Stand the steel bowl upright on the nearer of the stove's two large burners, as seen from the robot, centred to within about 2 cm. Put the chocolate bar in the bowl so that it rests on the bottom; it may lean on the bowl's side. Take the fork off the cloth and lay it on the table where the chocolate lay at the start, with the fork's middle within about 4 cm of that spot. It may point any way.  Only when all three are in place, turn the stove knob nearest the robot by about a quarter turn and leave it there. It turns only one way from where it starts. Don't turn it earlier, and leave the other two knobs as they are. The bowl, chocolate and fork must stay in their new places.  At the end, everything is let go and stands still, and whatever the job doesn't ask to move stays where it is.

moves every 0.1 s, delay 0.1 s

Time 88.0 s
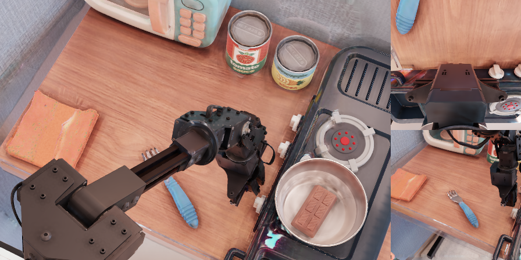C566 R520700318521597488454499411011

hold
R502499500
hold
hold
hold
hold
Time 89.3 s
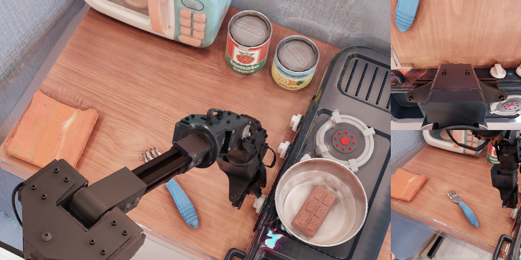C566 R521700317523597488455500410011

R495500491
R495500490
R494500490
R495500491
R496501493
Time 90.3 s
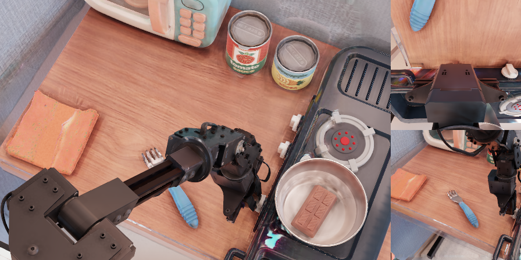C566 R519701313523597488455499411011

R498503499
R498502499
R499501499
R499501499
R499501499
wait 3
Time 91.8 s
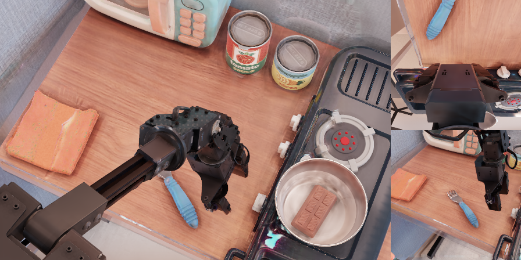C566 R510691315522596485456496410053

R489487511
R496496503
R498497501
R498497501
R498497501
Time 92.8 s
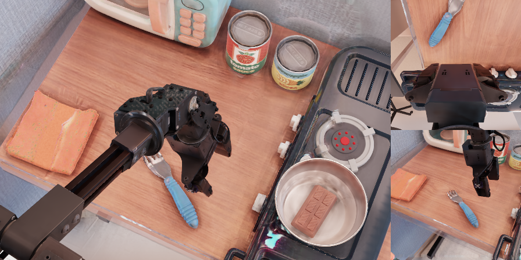C566 R506686319523596487457498410055

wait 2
R510508495500500500460
R520515490499500501460
R527523486499501501468
R531528482499501501488
R524527485
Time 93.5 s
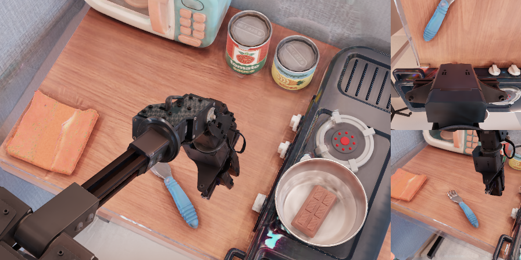C566 R512690317523597488457500410012

R517524488
R510518491
R506513493
R504508495
R503505496
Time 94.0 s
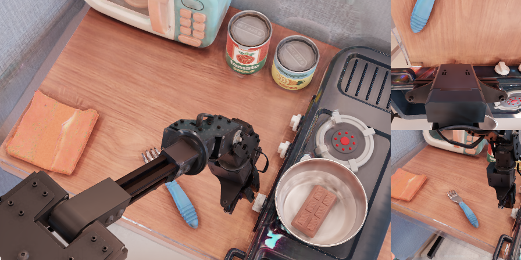C566 R518697315522597489455500411011

R503504496
R503504496
R502504497
R501503497
R500502498
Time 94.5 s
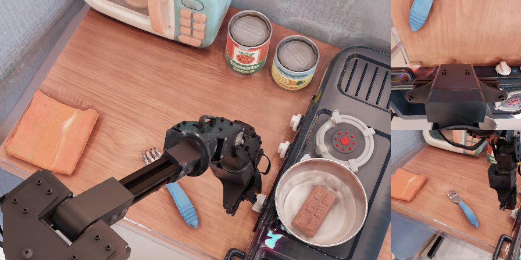C566 R519698314523597489456500410011

R500501498
hold
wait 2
R500502499
R499504497500501500500
R499506496
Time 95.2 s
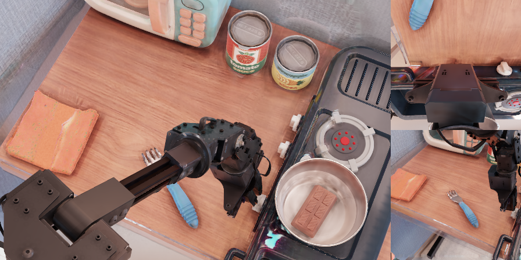C566 R519699314523597489456500410011

R499506497
R500505499
R500505499
R500504500
R500503500
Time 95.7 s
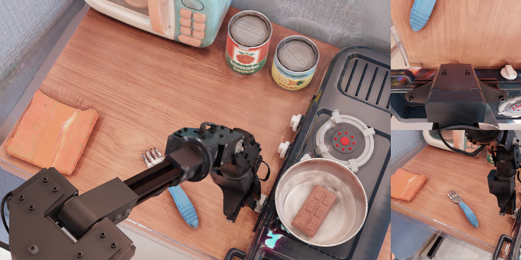C566 R519701313523597488457499410011

R500504500
R500504500
R500503500
R500502501
R500500500500500500500
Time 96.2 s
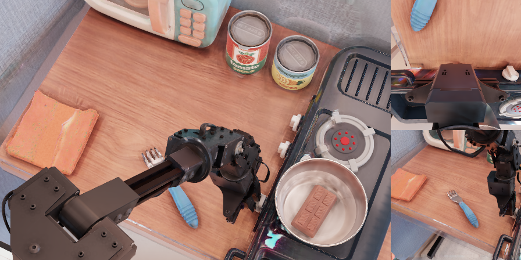C566 R519701312523597488457499410011

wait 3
R488483507500501500540
R476466514500500500540
R467457522501500500531
R463456528503499499512
R476472519
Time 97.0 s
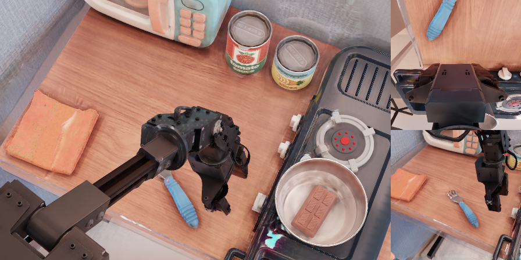C566 R510692315521596484456495410053

R490487511
R496495504
R497496502
R498497502
R498497502
R499497502
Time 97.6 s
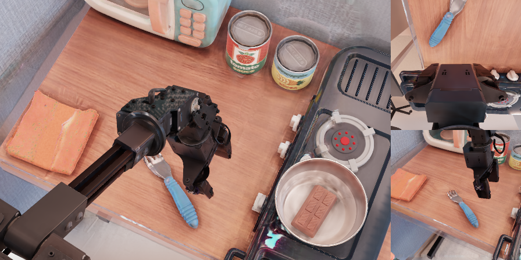C566 R506688318522596486458497409055

R499497502
hold
hold
hold
hold
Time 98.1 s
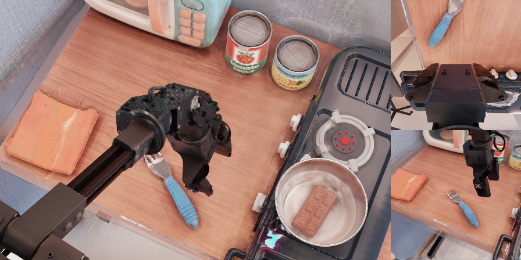C566 R506687319522597486457497410055

hold
hold
hold
hold
hold
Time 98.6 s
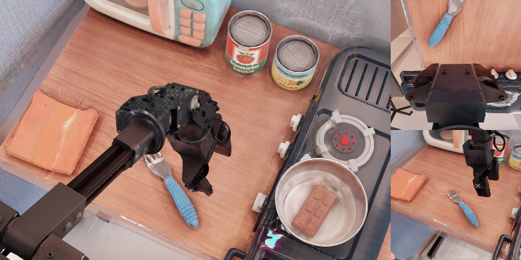C566 R506687319522597486457497410055

hold
hold
hold
hold
hold
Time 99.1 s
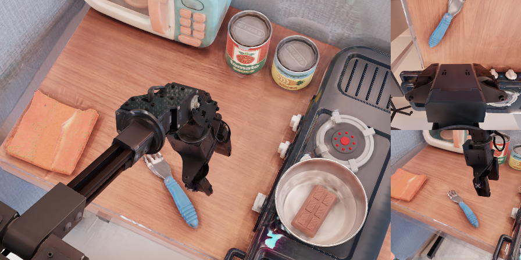C566 R506687319522597487457497410055

done
